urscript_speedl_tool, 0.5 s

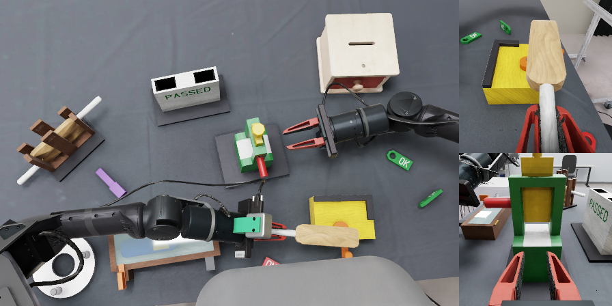R 131 809 212, -96 17 -21, -21 0 98, 27. L 96 803 19, 92 38 -10, -7 -7 -99, 12. Camera 921, 0 98 22, 100 0 0

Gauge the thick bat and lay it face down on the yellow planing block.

speedl(in_tool([0.000, 0.000, 0.000, 0.00, 0.00, 0.00]), a=5) # right
rq_move(185) # right
speedl(in_tool([-0.053, -0.104, 0.096, 0.21, -0.06, -0.01]), a=5) # left
rq_move(255) # left
